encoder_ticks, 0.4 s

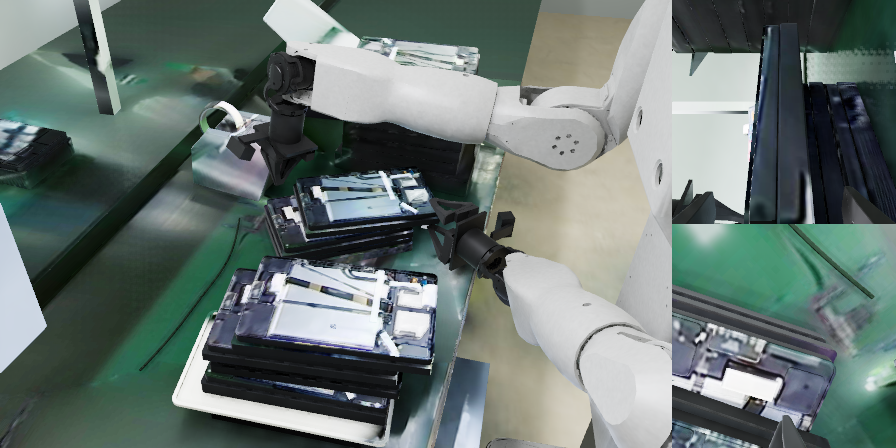R joints -20 -3 -2 76 84 -38 87, 641 -252 128, 14 4 -99, 75 -65 8, 0. L joints 16 10 -84 -70 -58 27 -30, 359 -274 73, 70 -71 0, 0 1 -100, 58. Camera 360 687 788, 15 -77 -62, -98 -19 1
1826,2012,2025,2917,3000,1617,3040,0,2225,2163,1093,1247,1393,2354,1706,58

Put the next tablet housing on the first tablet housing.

1826,2012,2025,2917,3000,1616,3040,0,2230,2142,1099,1273,1396,2350,1705,48
